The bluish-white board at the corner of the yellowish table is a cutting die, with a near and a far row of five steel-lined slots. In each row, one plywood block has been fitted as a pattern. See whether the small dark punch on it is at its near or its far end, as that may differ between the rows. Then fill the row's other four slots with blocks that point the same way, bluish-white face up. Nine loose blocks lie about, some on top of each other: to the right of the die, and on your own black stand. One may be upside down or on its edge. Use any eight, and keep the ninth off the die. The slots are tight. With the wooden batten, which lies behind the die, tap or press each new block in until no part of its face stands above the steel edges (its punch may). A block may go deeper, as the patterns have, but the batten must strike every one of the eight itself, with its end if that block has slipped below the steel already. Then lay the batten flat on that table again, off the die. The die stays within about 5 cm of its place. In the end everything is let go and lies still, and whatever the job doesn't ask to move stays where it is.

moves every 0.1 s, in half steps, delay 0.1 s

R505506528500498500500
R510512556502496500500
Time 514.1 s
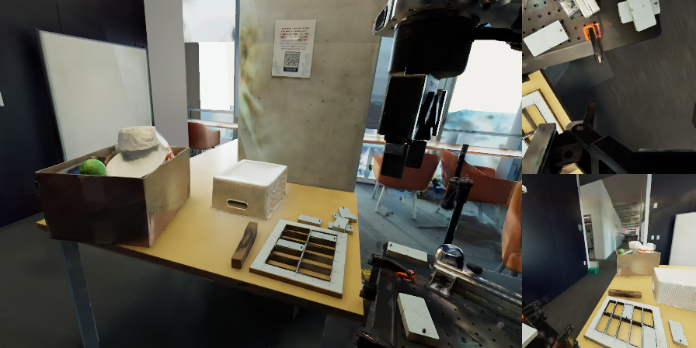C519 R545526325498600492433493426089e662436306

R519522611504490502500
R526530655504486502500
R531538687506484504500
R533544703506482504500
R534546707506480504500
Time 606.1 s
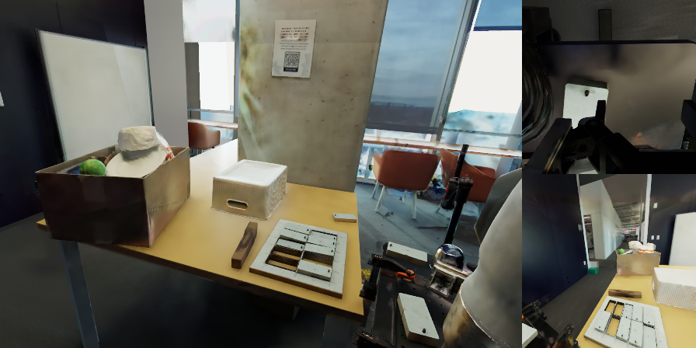C519 R554596293502600509412498548073e615437317

R504418514
R505402550498492502500
R508392582492488506500
R513392622484484510500
R518392651478482511500
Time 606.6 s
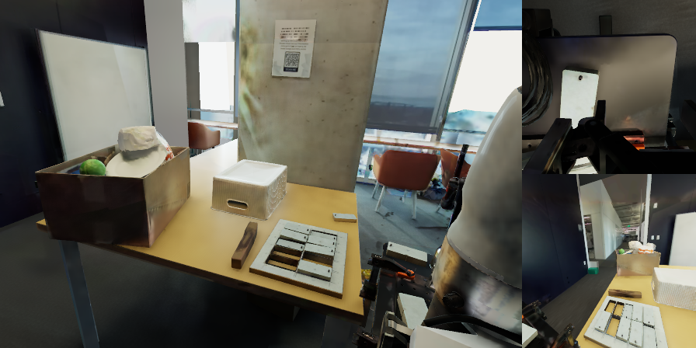C519 R551582300500600503412499548073e630434315

R540412661474482513500
R560430658468480513500
R590468640466478513500
R613496627464478511500
R627520615464480511500
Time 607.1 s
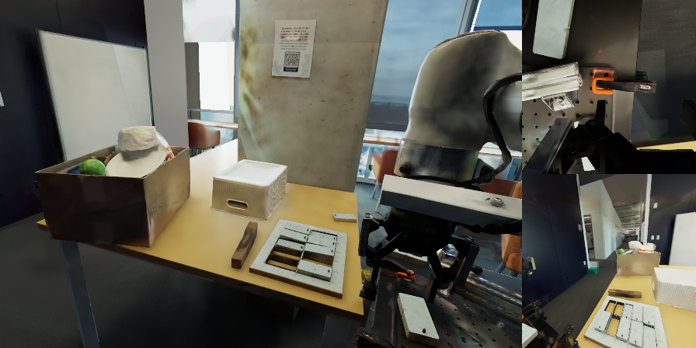C519 R560572333493599486409499540073e650433318

R631534608464480511500
R623542597466482513500
R614544589466482513500
R577552552474486509500
R543560519482488506500
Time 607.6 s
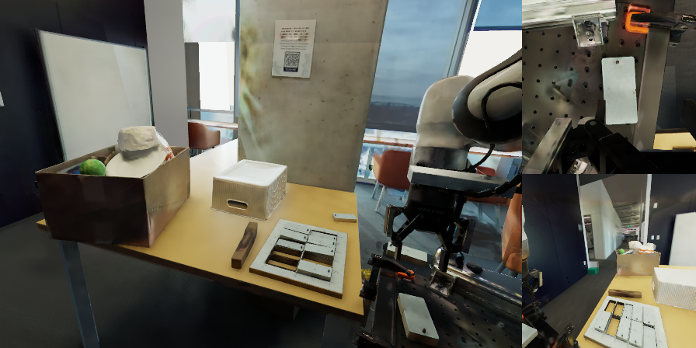C519 R583580354488594468406499533073e655434324

R514546498490490502500
R498530498496492500500
R492516502498494500500
R488504504
R488500506
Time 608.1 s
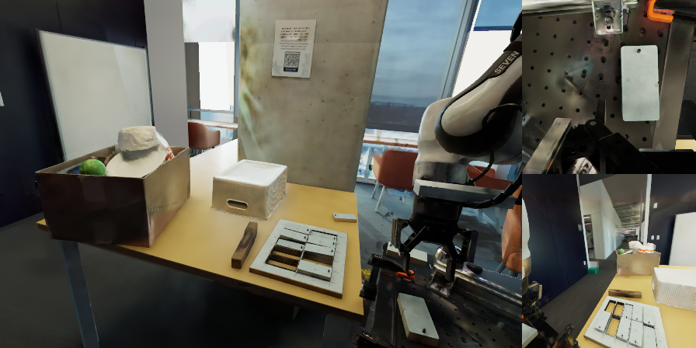C519 R586586353490593464405502531073e648433328

R488498504
R490500502
R494500500
hold
hold
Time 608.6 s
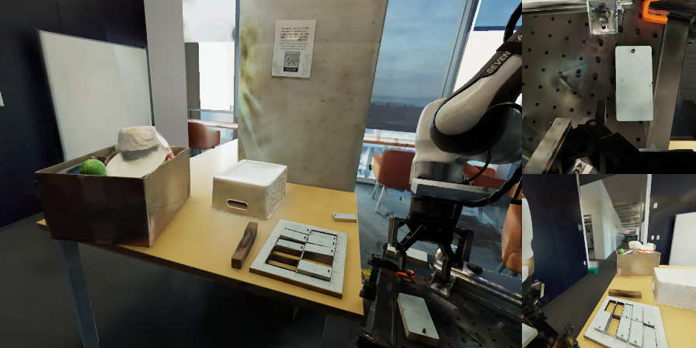C519 R584586354488592463405500530073e647433329

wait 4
Re502500498
Re504500498
R498498498e504500498
Re504500498
hold
hold
hold
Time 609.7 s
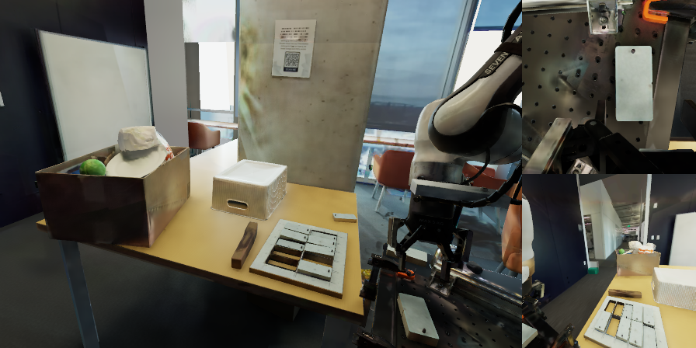C519 R584586354489592463404500529073e645433330

hold
R498516492
R496534486
R496552482
R500566486
R504570492506496496500
R508566500508496494500
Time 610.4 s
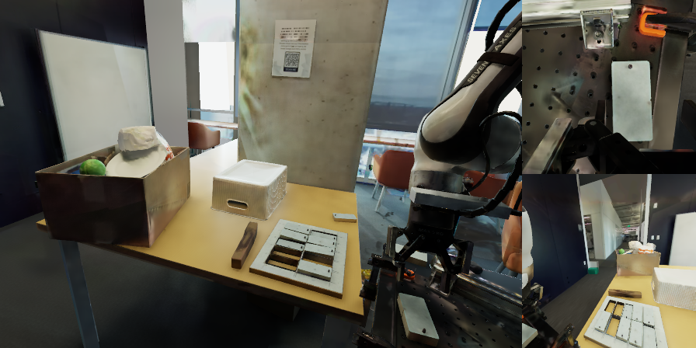C519 R582590349486590460405499531073e639433331

R508556506508496494500
R508550510508496494500
R508544510508498496500
R508542508508498496500
R508542506510496494500
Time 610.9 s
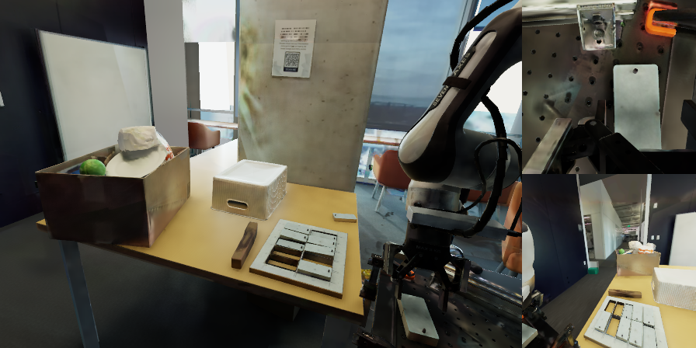C519 R581598346486590459405499531073e625435333

R508542504510496494500
R510534506508496494500
R512526508508496494500
R514518512508498494500
R512514510508498496500
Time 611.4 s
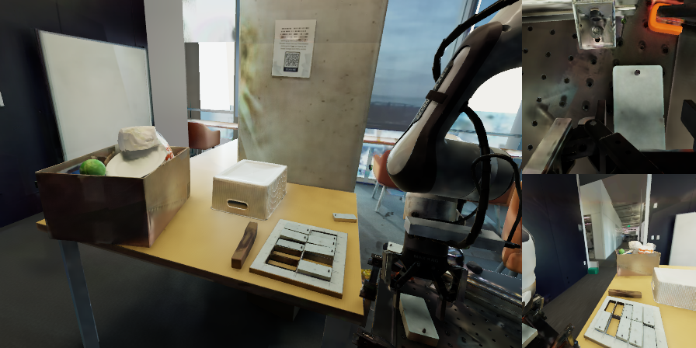C519 R581602346487591460405500530073e617437332

R512510508508498496500
R512510508508498496500
R512510506506498496500
R512506504
R510504502
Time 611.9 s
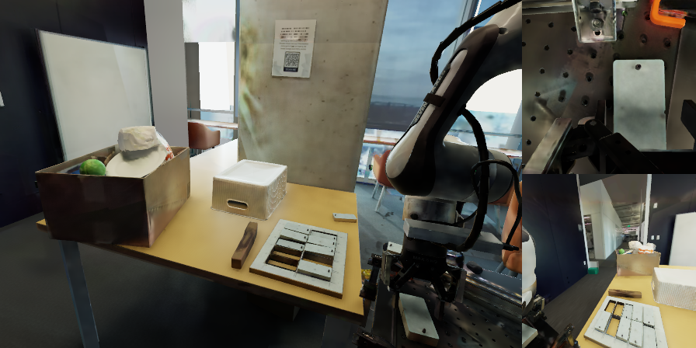C519 R581603347488592462404500529073e615438332

R506500500
hold
hold
hold
hold
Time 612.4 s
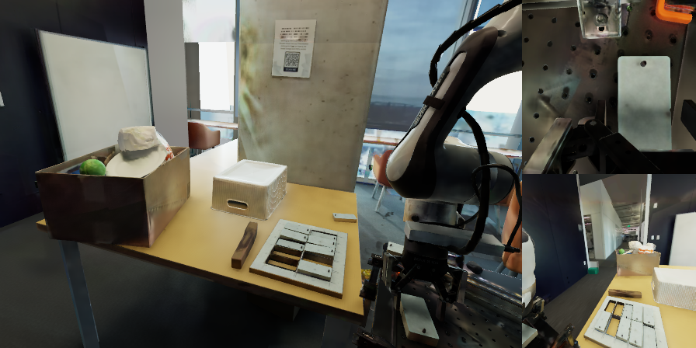C519 R582604347490592463404501529073e614438332

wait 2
R498496500500500502460
R498496500500500502460
R498496500500500502460
R498498500500500502460
R500498498500500502460
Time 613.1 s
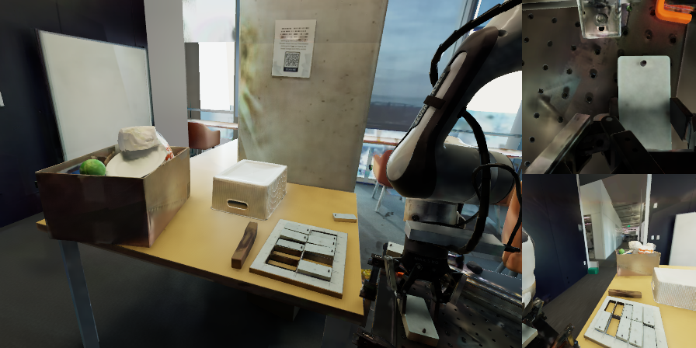C519 R582603347489592463404500529049e615438332

R500500500500500500460
R500500500500500500460
R498500500500500500460
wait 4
R496486502
R492472504
R486454506
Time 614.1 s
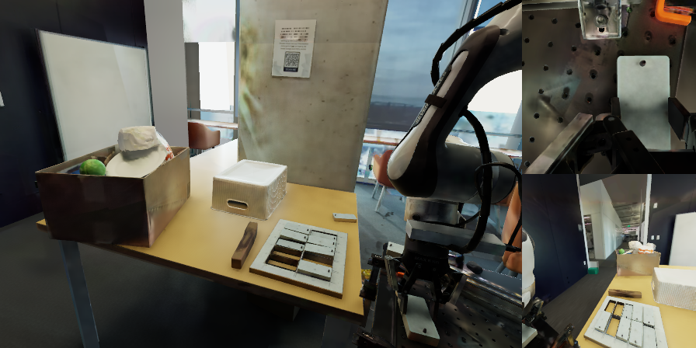C519 R582603347489592463404500528049e618437332

R484438506
R476424513
R468416517498502502490
R443428546494478502490
R422444574492456500490
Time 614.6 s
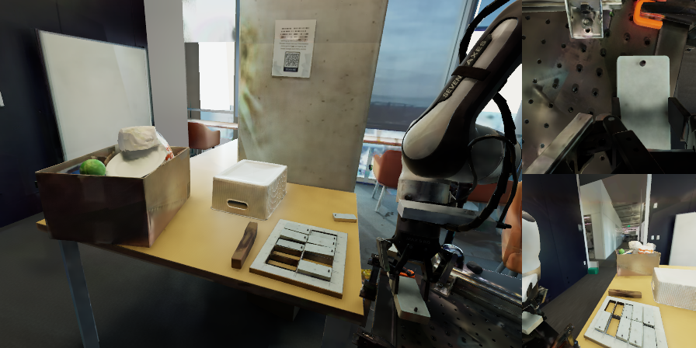C519 R576591351489593465403497523049e627435332

R403470605492438494490
R394494631494426490490
R404526649496418486490
R414550662498412482490
R437576670499408480490
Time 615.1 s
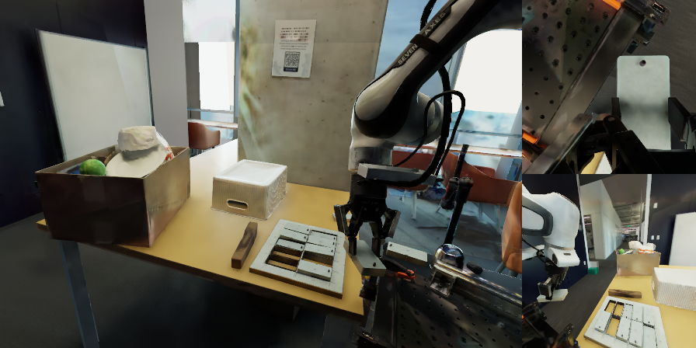C519 R557583368498592461401492487049e619438335

R451590675499404480490
R477604673497406480490
R497612672497408480490
R515618668497412480490
R528620665496414482490
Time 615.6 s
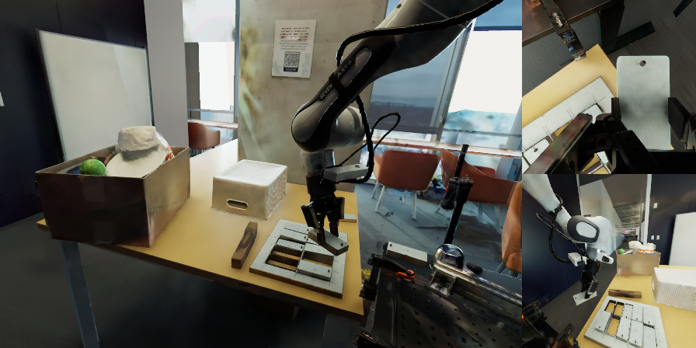C519 R549594398521593470423497437049e592454345

R530618651494418482490
R530614639494424484490
R523604605496442486490
R516596576496458486490
R511590548498474488490
